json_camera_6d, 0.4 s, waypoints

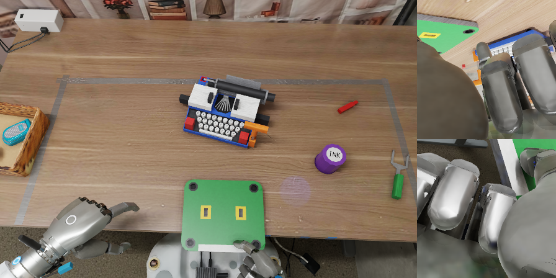R 68 254 733, -82 -49 30, -1 -51 -86, 7, tips -55 -155 226, -55 -170 227, -30 -138 134, -6 -138 134, 8 -149 123. L -188 202 686, 40 25 88, 18 -96 19, 68, tips -75 126 222, -75 209 223, -35 150 122, -17 156 123, 5 158 114. Camera 778, -1 -44 -90
{"right": {"position": [0.068, 0.254, 0.733], "rotation": [-0.575, 0.706, -0.413, -0.007, -0.509, -0.861], "gripper": 0.007, "thumb": [-0.055, -0.155, 0.226], "index": [-0.055, -0.170, 0.227], "middle": [-0.030, -0.138, 0.134], "ring": [-0.006, -0.138, 0.134], "little": [0.008, -0.149, 0.123]}, "left": {"position": [-0.188, 0.202, 0.686], "rotation": [-0.899, -0.083, 0.431, 0.182, -0.964, 0.193], "gripper": 0.068, "thumb": [-0.075, 0.126, 0.222], "index": [-0.075, 0.209, 0.223], "middle": [-0.035, 0.150, 0.122], "ring": [-0.017, 0.156, 0.123], "little": [0.005, 0.158, 0.114]}}

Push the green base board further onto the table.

{"right": {"position": [0.068, 0.254, 0.733], "rotation": [-0.575, 0.703, -0.418, -0.005, -0.514, -0.858], "gripper": 0.034, "thumb": [-0.063, -0.143, 0.231], "index": [-0.059, -0.182, 0.231], "middle": [-0.030, -0.138, 0.134], "ring": [-0.006, -0.138, 0.134], "little": [0.008, -0.149, 0.123]}, "left": {"position": [-0.188, 0.202, 0.686], "rotation": [-0.899, -0.083, 0.430, 0.181, -0.964, 0.193], "gripper": 0.070, "thumb": [-0.075, 0.126, 0.222], "index": [-0.075, 0.208, 0.223], "middle": [-0.035, 0.150, 0.122], "ring": [-0.017, 0.156, 0.123], "little": [0.005, 0.158, 0.114]}}
